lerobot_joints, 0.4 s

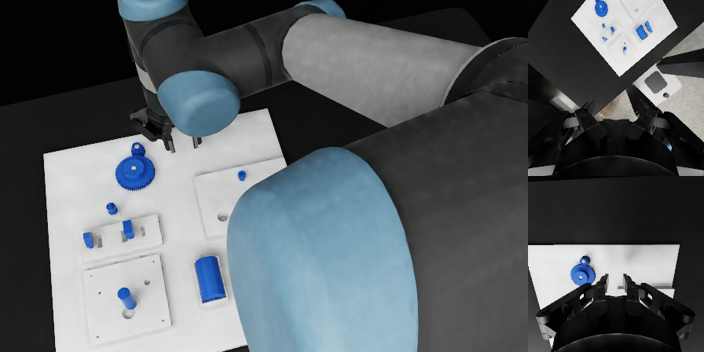R joints -171 -56 90 -125 -90 11, 637 -18 65, 1 0 -100, -5 -100 0, 29. L joints -205 -117 116 -88 -89 18, 326 249 324, 1 1 -100, -69 -73 -2, 85. Camera 149 6 757, 48 -16 -86, -30 -95 1
{"right_j1.pos": -171.4, "right_j2.pos": -55.9, "right_j3.pos": 90.2, "right_j4.pos": -124.6, "right_j5.pos": -89.8, "right_j6.pos": 11.4, "right_grip.pos": 35, "left_j1.pos": -205.1, "left_j2.pos": -117.5, "left_j3.pos": 115.5, "left_j4.pos": -88.0, "left_j5.pos": -89.1, "left_j6.pos": 18.4, "left_grip.pos": 100}

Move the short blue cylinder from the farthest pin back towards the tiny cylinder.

{"right_j1.pos": -166.1, "right_j2.pos": -47.6, "right_j3.pos": 77.5, "right_j4.pos": -119.9, "right_j5.pos": -89.8, "right_j6.pos": 16.6, "right_grip.pos": 35, "left_j1.pos": -205.1, "left_j2.pos": -117.5, "left_j3.pos": 115.5, "left_j4.pos": -88.0, "left_j5.pos": -89.1, "left_j6.pos": 18.4, "left_grip.pos": 100}
